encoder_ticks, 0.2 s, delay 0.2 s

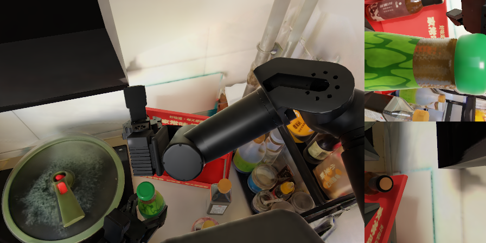R joints 79 -172 -58 -104 -141 -28 -70, 515 59 291, 74 -3 -68, -5 -100 0, 59. L joints 24 53 -24 -137 29 16 2, 315 72 213, 64 -69 -34, -73 -68 1, 64. Camera 117 47 924, 51 -13 -85, -23 -97 1
2952,88,1392,863,444,1734,1250,59,2323,2652,1770,486,2377,2233,2075,64

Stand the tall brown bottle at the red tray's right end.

3028,84,1385,964,491,1782,1286,54,2323,2652,1770,486,2377,2233,2075,46
